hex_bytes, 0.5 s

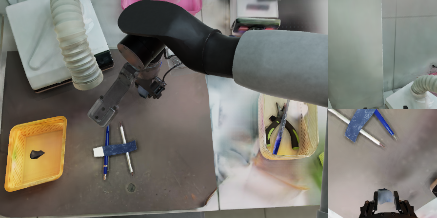R 3 807 271, -1 100 1, -76 -1 64, 31. L -366 617 291, 19 29 94, 98 0 -20, 71. Camera 856, 6 96 26, 100 -6 0

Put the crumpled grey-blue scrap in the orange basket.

B5C69D64E79B8E5A2FFFF800800800800800800000
